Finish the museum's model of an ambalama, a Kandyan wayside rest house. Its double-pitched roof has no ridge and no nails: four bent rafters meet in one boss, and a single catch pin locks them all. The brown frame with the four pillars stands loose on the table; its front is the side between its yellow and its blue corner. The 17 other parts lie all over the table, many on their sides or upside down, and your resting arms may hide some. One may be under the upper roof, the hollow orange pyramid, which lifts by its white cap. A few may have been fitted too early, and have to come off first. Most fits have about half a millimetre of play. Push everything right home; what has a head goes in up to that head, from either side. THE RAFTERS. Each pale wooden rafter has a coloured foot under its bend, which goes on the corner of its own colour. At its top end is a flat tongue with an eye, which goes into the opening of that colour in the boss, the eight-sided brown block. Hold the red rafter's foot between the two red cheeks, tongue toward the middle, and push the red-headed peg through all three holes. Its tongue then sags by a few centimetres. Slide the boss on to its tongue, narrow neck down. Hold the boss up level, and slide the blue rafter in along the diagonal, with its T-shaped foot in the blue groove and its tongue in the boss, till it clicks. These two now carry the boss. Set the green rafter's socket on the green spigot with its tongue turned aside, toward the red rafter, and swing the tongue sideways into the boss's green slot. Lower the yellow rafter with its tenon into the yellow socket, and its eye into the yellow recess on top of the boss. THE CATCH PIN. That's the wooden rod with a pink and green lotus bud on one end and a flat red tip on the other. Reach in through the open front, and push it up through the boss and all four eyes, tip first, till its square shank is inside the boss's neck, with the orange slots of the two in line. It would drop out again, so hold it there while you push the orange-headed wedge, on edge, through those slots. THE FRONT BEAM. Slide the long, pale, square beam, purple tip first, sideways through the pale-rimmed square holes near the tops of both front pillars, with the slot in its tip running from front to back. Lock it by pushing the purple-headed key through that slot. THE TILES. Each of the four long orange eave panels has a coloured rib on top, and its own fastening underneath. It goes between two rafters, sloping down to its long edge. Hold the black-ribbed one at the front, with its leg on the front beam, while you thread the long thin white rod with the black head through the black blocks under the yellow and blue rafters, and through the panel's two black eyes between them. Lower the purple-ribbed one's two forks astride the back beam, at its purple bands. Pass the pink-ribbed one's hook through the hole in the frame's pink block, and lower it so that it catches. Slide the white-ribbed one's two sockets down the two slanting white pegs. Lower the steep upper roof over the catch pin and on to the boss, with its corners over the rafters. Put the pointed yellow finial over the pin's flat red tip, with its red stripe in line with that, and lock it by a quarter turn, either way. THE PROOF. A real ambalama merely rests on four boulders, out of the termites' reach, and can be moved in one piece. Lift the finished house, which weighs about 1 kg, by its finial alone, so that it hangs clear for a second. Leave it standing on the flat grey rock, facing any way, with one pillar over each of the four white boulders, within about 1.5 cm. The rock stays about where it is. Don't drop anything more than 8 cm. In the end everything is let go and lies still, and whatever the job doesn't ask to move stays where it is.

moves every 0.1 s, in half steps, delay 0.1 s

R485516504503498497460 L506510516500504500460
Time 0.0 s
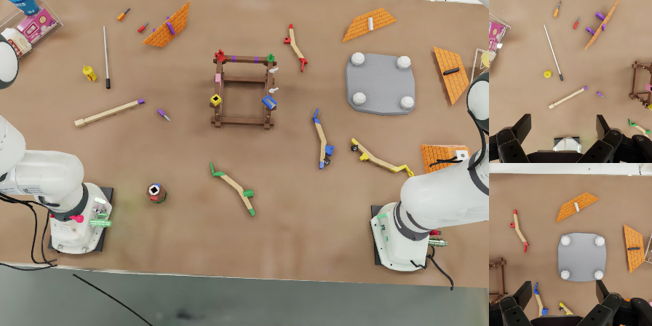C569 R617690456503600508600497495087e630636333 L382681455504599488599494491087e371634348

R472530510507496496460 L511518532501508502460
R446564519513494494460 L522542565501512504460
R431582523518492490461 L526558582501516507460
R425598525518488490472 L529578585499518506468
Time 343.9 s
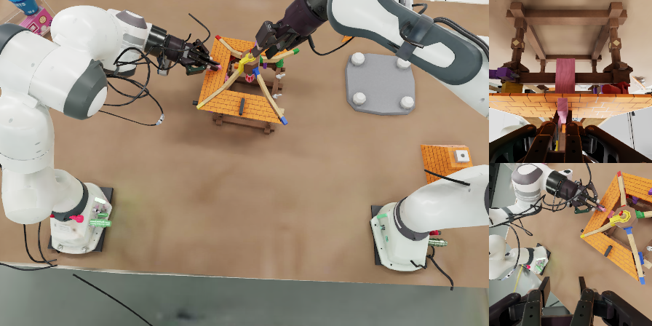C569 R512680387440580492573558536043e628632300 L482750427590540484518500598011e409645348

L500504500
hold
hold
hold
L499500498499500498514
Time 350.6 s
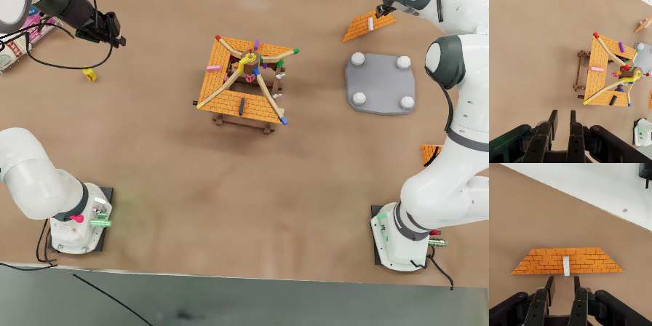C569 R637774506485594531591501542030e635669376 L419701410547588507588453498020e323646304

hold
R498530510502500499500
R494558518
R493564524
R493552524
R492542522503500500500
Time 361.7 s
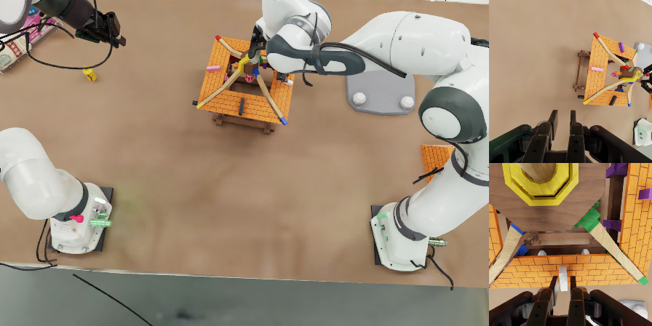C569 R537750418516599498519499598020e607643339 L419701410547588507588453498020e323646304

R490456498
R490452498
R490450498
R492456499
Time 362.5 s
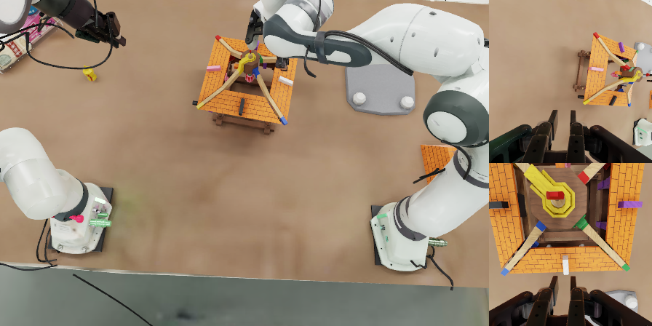C569 R535735418517599498519499598020e607641337 L419701410547588507588453498020e323646304

hold
hold
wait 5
R519504495499504498538 L494512515501496502533
R538508487499510498538 L489526530504494505533
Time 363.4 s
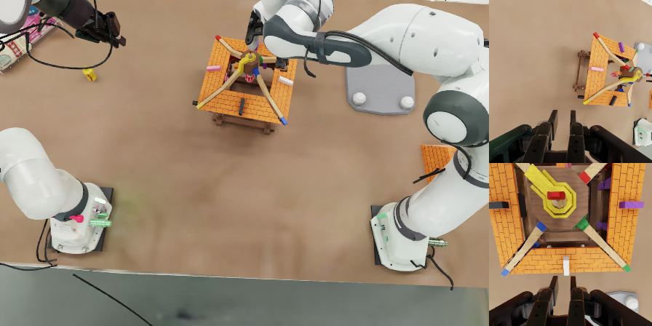C569 R535736417516599497520499598022e608641336 L419701411547588507588453498022e324646304

R579514474495520497535 L474554560509492511530
R604516463495526497526 L467570579510490515521
R618520460493528495516 L456580585511488517512
R613520459495528497506 L454578579511488517500
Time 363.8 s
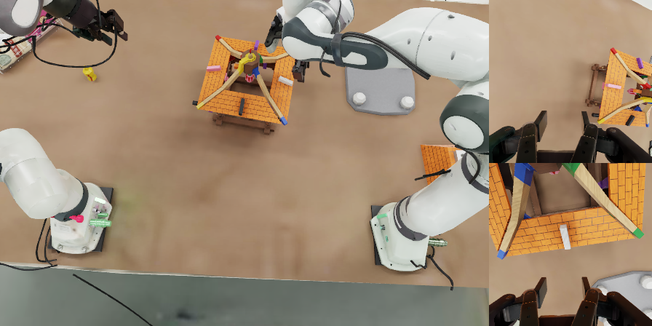C569 R553739412519598491535502594056e614637330 L413713423539591515592461502052e330641307

R611522458495530497500 L445580569508490516500
R613522461495530497500 L438582564507492518500
R612520460493528495500 L435582559507492518500
R610520461493528495500 L432582553507492518500
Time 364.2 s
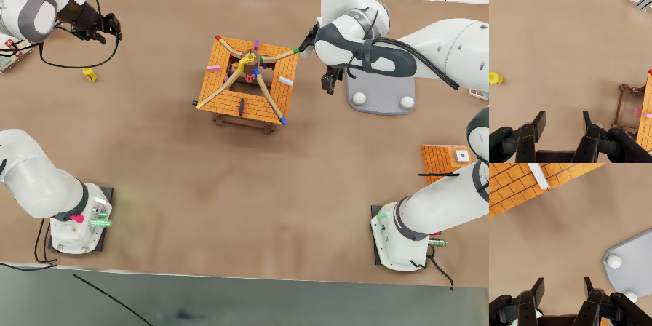C569 R574743405519597483553505585058e622633322 L402728435527594522595471506054e339636314

R612520460493528495500 L426584543506494516500
R612520460493528495500 L422584538504496515500
R612520460493528495500 L420586529503496516500
R613520461495528494500 L421586524503496516500
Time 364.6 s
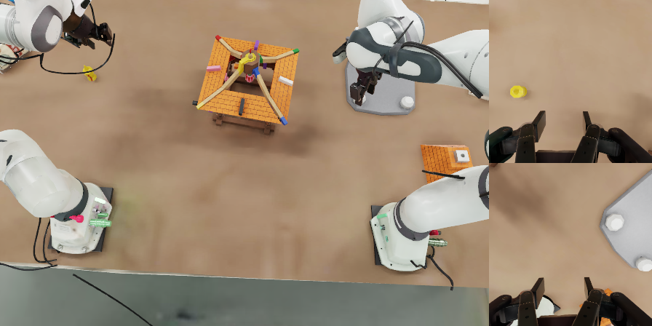C569 R599747396517595474570507571058e629632313 L387745444515595526598482511054e349632324

R616520462495528494500 L422584515501496514500
R614520463495528494500 L421582508501498514500
R616520464495528494500 L430570503500498513500
R616520464495528494500 L443562500500498510500
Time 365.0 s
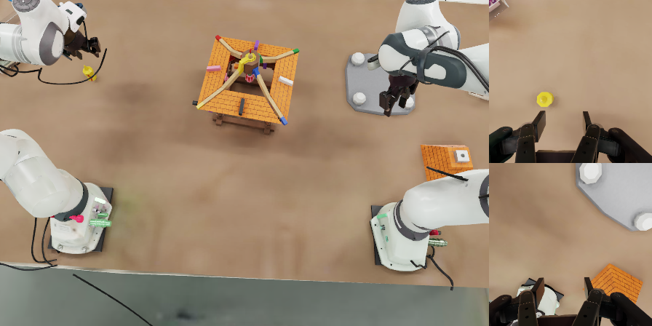C569 R626752387514593465586507551058e634631307 L367765447502596527599494514054e361632337

R613520464493528495500 L459546500499500506500
R613520464492528494500 L463538499499500506500
R616520464492528494500 L477522501
R616520464492528494500 L484514503501500504500
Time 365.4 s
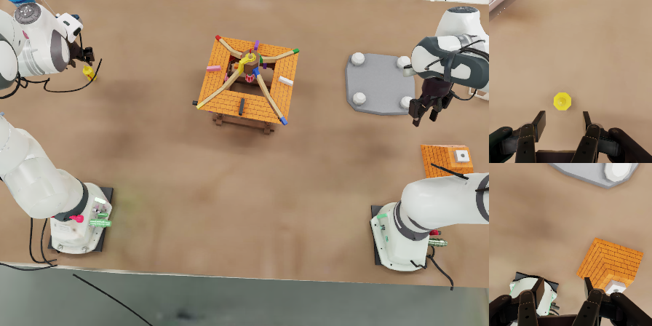C569 R650757379508590457595506530058e636632306 L359775446497597526599499515054e371633346

R616520464494528492500 L493504504
R615520467494526492500 L497502503
R599518473493524495500
R587516477495520497500
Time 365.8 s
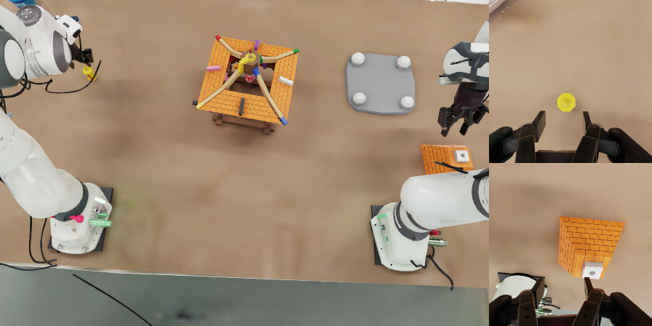C569 R671761371503588453599503511058e639632310 L357776446496596526599500515054e373634347

R561510486496512495500
R544506490497508497500
R519500498
R508500501
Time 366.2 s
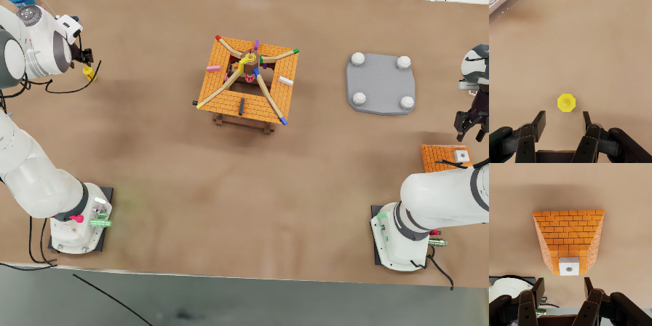C569 R685763367499587450600501499058e641632316 L357776446496596526599500515054e374634347

hold
hold
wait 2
R502524483 L499530508
R503548469497500500500 L497558515497498500500
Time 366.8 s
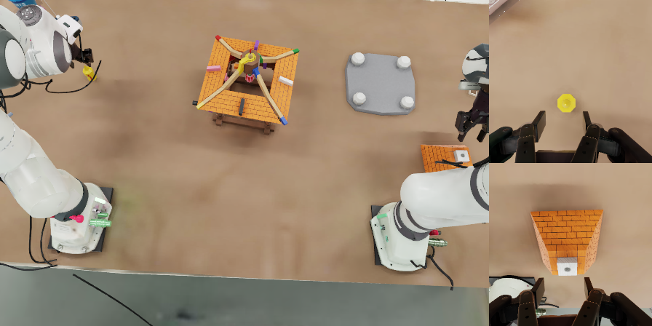C569 R686764367499586450600501499058e641632317 L357776446496596526599500515054e375635349

R505552468 L498566517
R505544475 L502552519
R504538476 L500538518
R502536477 L492538509
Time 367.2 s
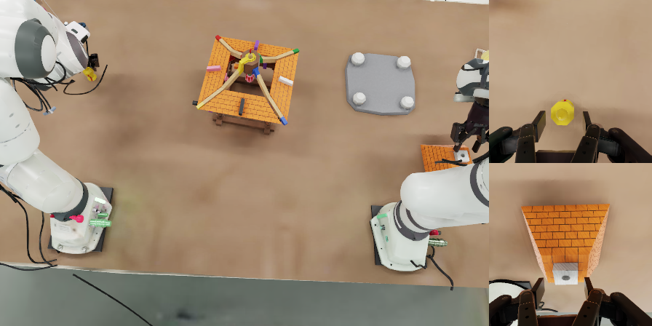C569 R686773361498586449600501499058e642633320 L357788449495597525599501516054e383641361

R501526486 L499530511
R502506499500500500460 L505508509500500500460
R502502499500500500460 L498498501500500500460
R503500500500500500460 L497498500499500498460
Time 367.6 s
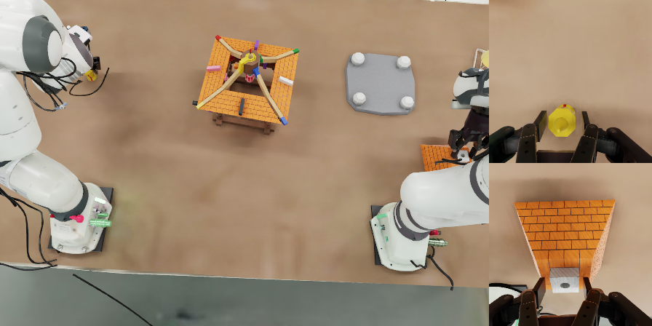C569 R686778358498586449600501499050e643633321 L357793451495597525599501516046e383644366

R503500500500500500460 L500498500499500498460
R503500500500500500462 L500498500499500498465
R503500500500500500462 L502498499500500500466
R503500500500500500462 L502498499500500500466
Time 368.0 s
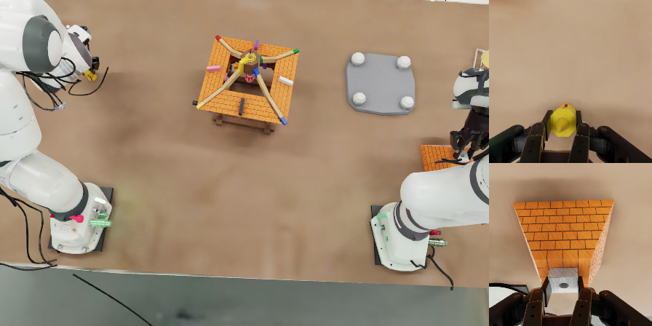C569 R686778358498586449600501499038e643633321 L357793451496597524599501516034e383644366

hold
hold
hold
hold
R500490500 L500488500
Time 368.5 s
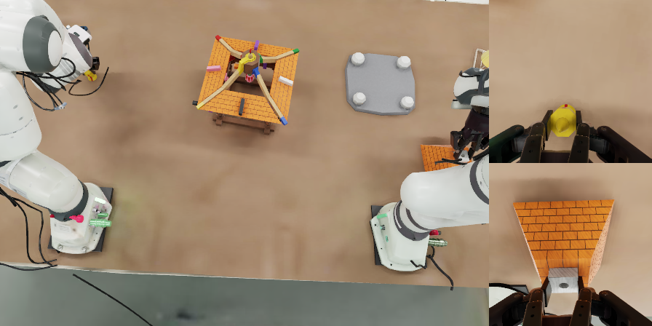C569 R686778358498586449600501499038e643633321 L357793451495597524599501516034e383644366

R500480500 L500478500
R499460498 L502460499
R499446498 L500450497
R499436498 L500440497
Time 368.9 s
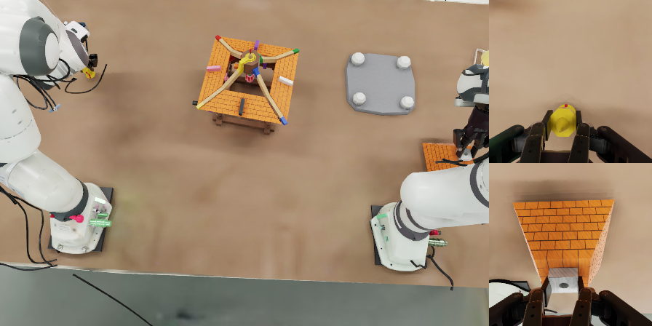C569 R687773359498586449600501499038e642633317 L357787451495597524599501516034e382641361

R499432498 L500436497
R497458497 L499462496
R497486497 L500488497
R497506497 L497506500
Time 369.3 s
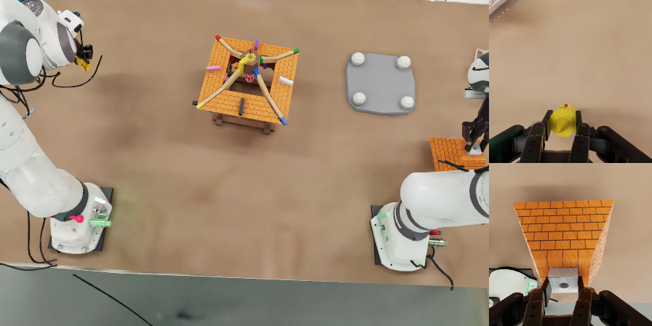C569 R686762359498586449600501499038e641632309 L357777451496597524599500516034e379636352

hold
hold
hold
hold
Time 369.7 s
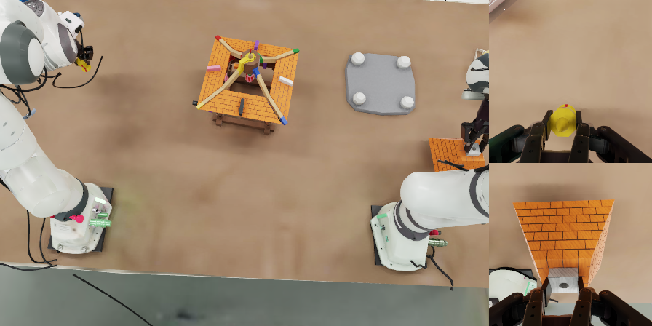C569 R686763359498586449600501499038e641632309 L357778451496597524599501516034e380636353

hold
hold
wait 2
R487486506501492502490
R472472510501486502490
